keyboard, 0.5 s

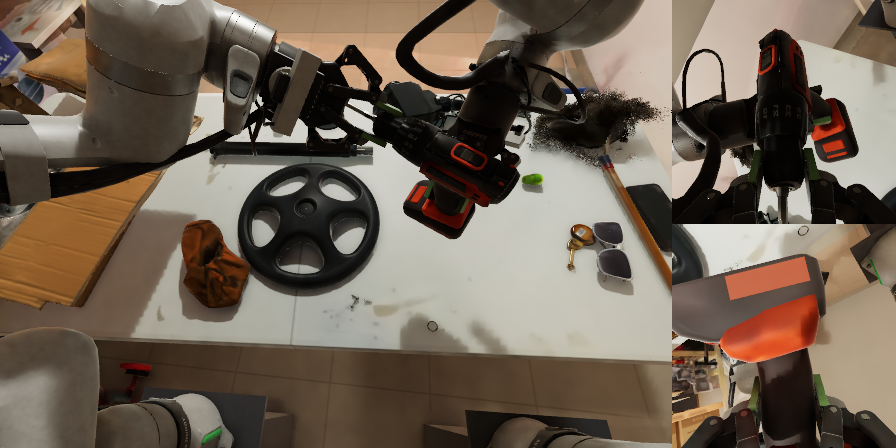R 152 434 279, -40 61 -69, 75 -22 -63, 47. L 53 331 333, 89 43 -16, -44 71 -54, 39. Camera 699, -4 88 48, 100 4 0

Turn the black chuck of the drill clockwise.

R> d1 f1 x40 L> f2 w1 i4 l3 x38
